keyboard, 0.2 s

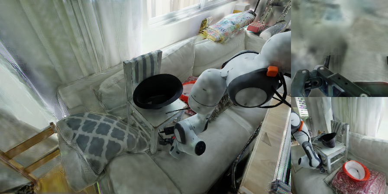R 77 896 510, -39 72 57, 91 25 32, 89. Camera 884, -5 69 73, 100 7 0

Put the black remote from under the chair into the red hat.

> r1
